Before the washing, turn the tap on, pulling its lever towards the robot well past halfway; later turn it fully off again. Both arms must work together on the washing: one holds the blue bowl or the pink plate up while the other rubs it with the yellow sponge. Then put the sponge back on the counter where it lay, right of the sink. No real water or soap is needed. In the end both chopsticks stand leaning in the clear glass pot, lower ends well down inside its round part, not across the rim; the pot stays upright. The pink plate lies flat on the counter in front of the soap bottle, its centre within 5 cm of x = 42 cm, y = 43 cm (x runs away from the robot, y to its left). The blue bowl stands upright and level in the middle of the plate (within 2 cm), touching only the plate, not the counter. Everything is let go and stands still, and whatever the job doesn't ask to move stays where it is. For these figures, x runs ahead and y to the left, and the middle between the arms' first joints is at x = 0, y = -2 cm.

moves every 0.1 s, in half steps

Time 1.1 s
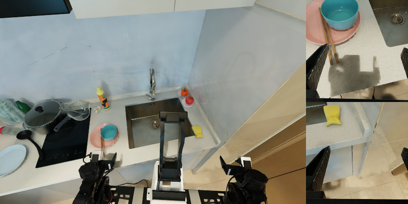C549 R602681307508542590600497493093 L435684313504543590600498497093

L497508510486500509500
L495516520471500516500
L490526531459498516500
L484532533457496514500
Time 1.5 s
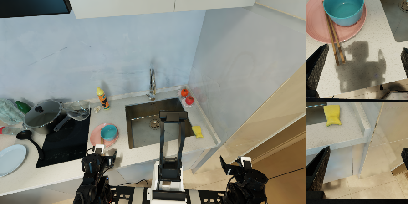C549 R602681307508542591600497493093 L434686317498557582600508497093

L476542535452496509500
L466548538452494505500
L454554535456492496500
L433556528460480494500
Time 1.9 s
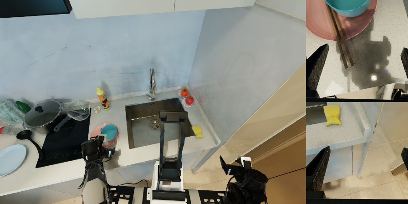C549 R602681307508542591600497493093 L429692324495574567599512495093

L449550519465486492500
L461542512475492489500
L466534508483492489500
L466530504487490491500
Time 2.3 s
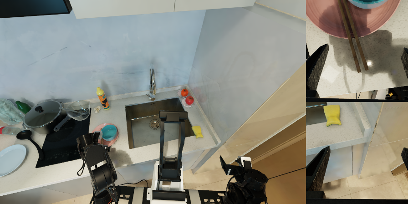C549 R602681307508542591600497493093 L420699327494585552600506501093

L474524503492494492500
L480520501492496494500
L484516501494496494500
L488514503496498494500
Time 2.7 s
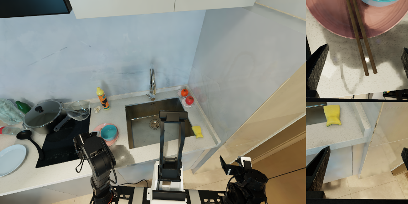C549 R602681307508542591600497493093 L416702327496587549600503503093

L488514503494498494500
L488512503496498496500
L488512503496498496500
L494510500
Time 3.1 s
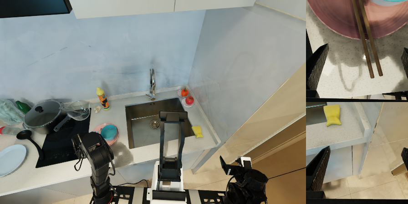C549 R602681307508542591600497493093 L413704328496589546600502505093

L498506500
hold
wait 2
L498532504498502498500
L496562508494502498500
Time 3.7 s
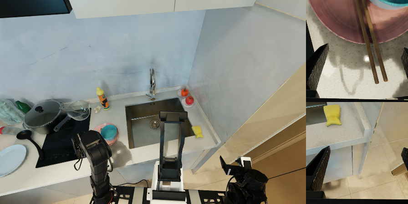C549 R602681307508542591600497493093 L412707330495588547600504504093

L504558500492502494500
L508548504492502492500
L501540518494500496500
L504530532
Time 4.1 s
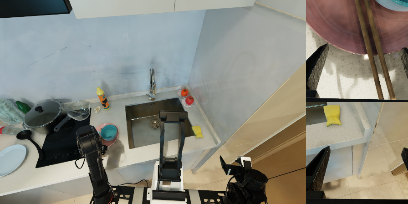C549 R602681307508542591600497493093 L411715332497590543600502504093

L506516540498502496500
L507504558504504500500
L506502566506502500500
L510502572508502500500
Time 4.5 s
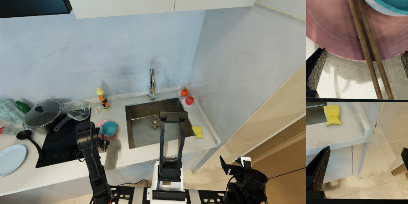C549 R602681307508542591600497493093 L412716343497589545600501504093

L508502572508502500500
L510502570508504498500
L508502570508502500500
L507502560
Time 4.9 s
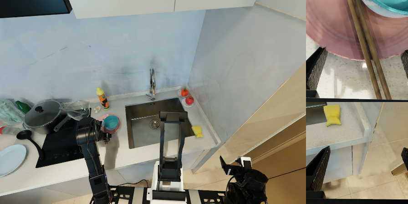C549 R602681307508542591600497493093 L413716356497587550600502504093

L509502552
L507498516508490500500
L507494486516478501500
L514494467514476501463
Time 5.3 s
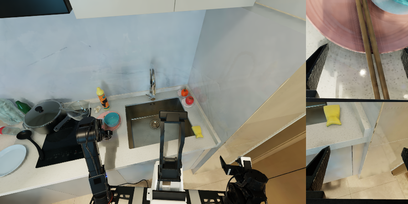C549 R602681307508542591600497493093 L413715359490583555599502515086

L520490471512480501463
L521490481512484501477
L519490485510488499495
L517494487508492500500
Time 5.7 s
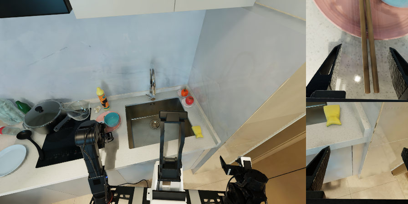C549 R602681307508542591600497493093 L415714355482578559596502527056

L515492487508492502500
L515494487506490500500
L517494487506490500500
L514494493506494500500
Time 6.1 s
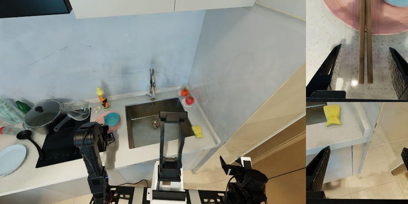C549 R602681307508542591600497493093 L417713353477575561594501534056

L510498495
L504500498
L504500498
L504500498
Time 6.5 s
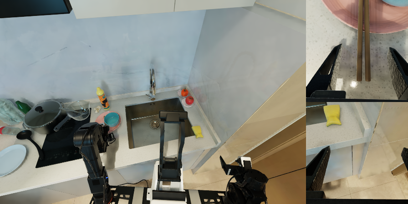C549 R602681307508542591600497493093 L418712353477575562594501535056

L504500498
hold
hold
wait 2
L492502508502498502475
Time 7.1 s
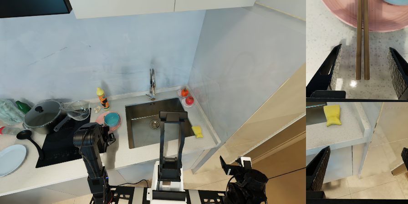C549 R602681307508542591600497493093 L418712353477575562594500534051

L487506517504496502475
L489508513502496500460
L492508504498498500467
L494504500498498500482
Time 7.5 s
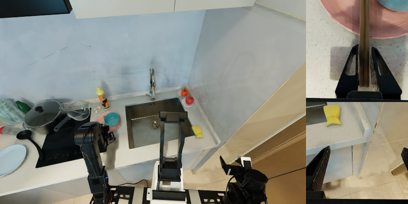C549 R602681307508542591600497493093 L417713355476573563593500536012

L496502500500498500490
L496502500500500500490
L498504500498500500490
L492454498502484502490
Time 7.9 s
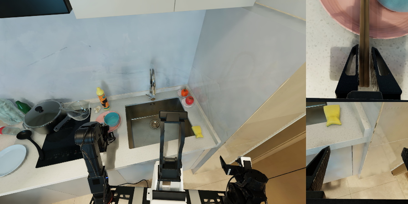C549 R602681307508542591600497493093 L416712354474574562592500539012

L488404495504470504490
L486368507512470505490
L485356525520472507490
L472378538516468505490
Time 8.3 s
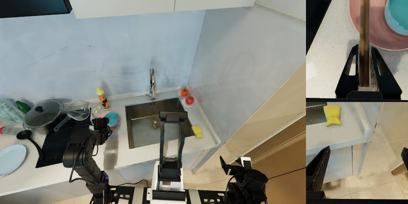C549 R602681307508542591600497493093 L412693354457572555580503560012

L461400546512468501490
L451434555508472502490
L447460555504476502490
L447478551498478500490
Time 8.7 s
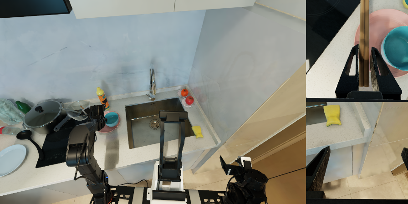C549 R602681307508542591600497493093 L403680363447569549567500574012

L464490534498486500490
L464492538498486500490
L456490542498480498490
L449484553500478500490
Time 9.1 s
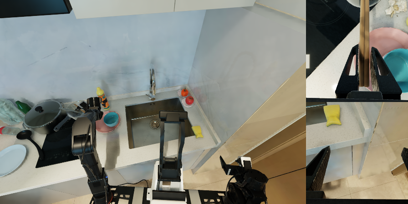C549 R602681307508542591600497493093 L395676371441569542558499582012

L460492540498484500490
L466496534498488500490
L470496530498488500490
L471494528500488500490
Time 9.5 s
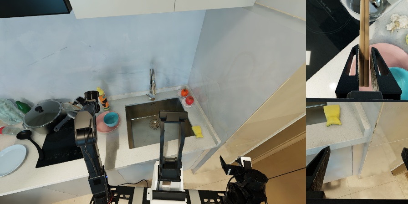C549 R602681307508542591600497493093 L389674377438569536550500587012

L477496523500492500490
L479498519500492500490
L483498515500494500490
L487498513498496500490
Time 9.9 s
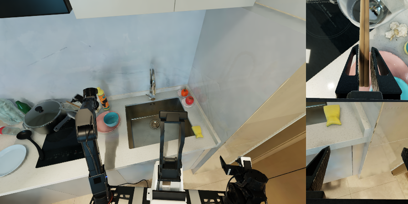C549 R602681307508542591600497493093 L385674380436570533546500589012

L489498511500496500490
L487498513500494500490
L487498511
L490498509500496500490
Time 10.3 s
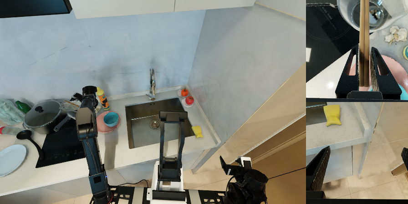C549 R602681307508542591600497493093 L383673382435570531543500590012

L494500504
hold
hold
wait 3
L508504506508490492490
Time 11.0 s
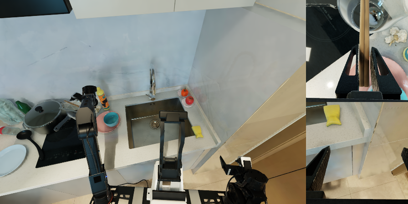C549 R602681307508542591600497493093 L383673383435570530541498591012

L519510513515480483490
L523514519517478481490
L527518521517478479490
L527518521517478479490
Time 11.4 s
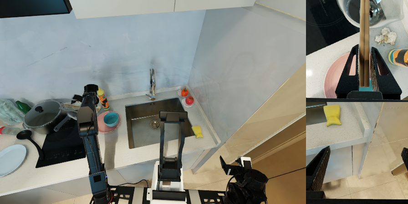C549 R602681307508542591600497493093 L386675385440574529522481596012

L527516521517480479490
L523516521519480479490
L521516521519478479490
L515516521517478479490
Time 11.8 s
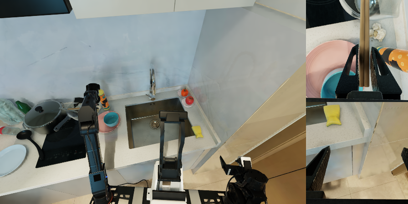C549 R602681307508542591600497493093 L390677389446579530501465594012

L511516523517478479490
L501516526519478481490
L495516526519478481490
L487516527521476481490
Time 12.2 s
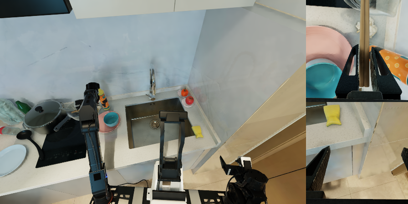C549 R602681307508542591600497493093 L391680394453582533480453586012

L482514529521476483490
L480514529519476483490
L480516529519478483490
L481518525515484485490
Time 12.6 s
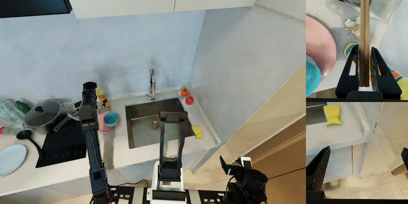C549 R602681307508542591600497493093 L387682399457582537460446574012

L483520519509488489490
L485516515506492494490
L489514513504496496490
L490512509
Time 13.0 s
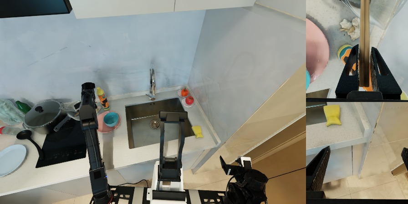C549 R602681307508542591600497493093 L385685401459583538454445569012

L490512509502498498490
L490512509502498496490
L490512509
L494508504
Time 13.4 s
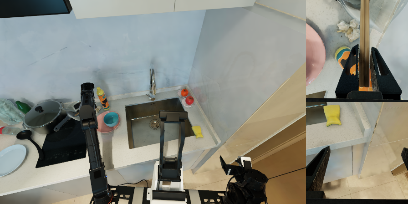C549 R602681307508542591600497493093 L383687403460583539452445568012

L498506500498500498532
L500502500500500498532
L500500502500500500523
L502502500500502500505
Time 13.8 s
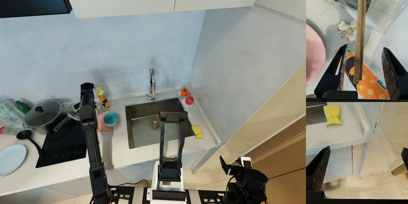C549 R602681307508542591600497493093 L382687403460583539451445568042

hold
hold
hold
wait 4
L512456493
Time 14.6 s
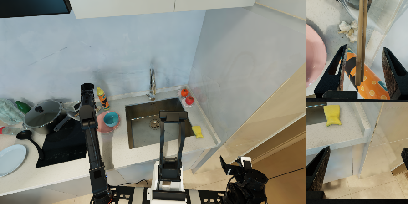C549 R602681307508542591600497493093 L383687402461584538451446569042

L521414485500502502500
L544416492508514508489
L560442499513526511489
L580476494509532512493
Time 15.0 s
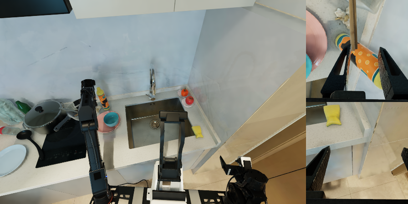C549 R602681307508542591600497493093 L391676402461580546463441572032

L582486495509534514500
L556490495506522508500
L554490495508522508500
L562492499511530511500
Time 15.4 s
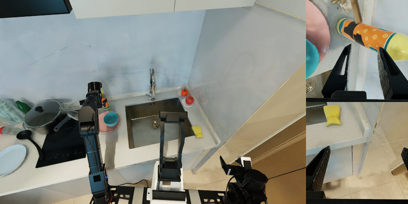C549 R602681307508542591600497493093 L403675402465574557482435574031

L554496495506522506500
L554494495506522508500
L564492500509530514500
L554498499506522508500
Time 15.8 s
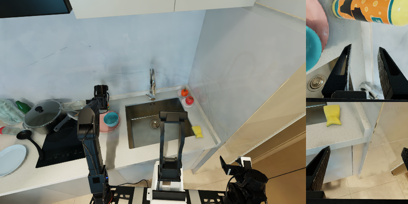C549 R602681307508542591600497493093 L414674402471569566500431572031

L552498501506520506500
L562500505509528512500
L556502503506522508500
L554504505504520506500
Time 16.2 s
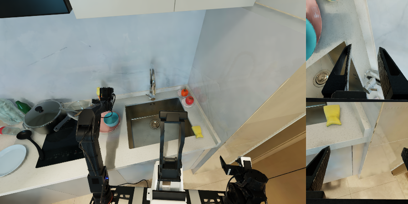C549 R602681307508542591600497493093 L424674403478565573516428568031

L565504510507526510500
L559506509506522508500
L557512511506522508500
L565514518507526510500
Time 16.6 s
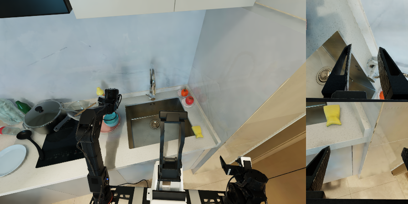C549 R602681307508542591600497493093 L436674405486559580532426560031

L563516517504524508500
L561524519502522508500
L565524522505524510500
L565524522504524508500
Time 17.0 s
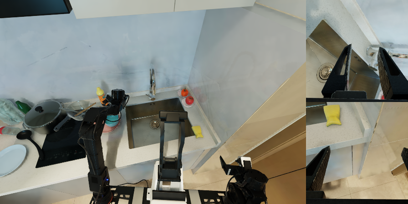C549 R602681307508542591600497493093 L448676409496555584546427550031

L565528524504522508500
L568528530505524510500
L572528532505524510500
L572530532504524508500
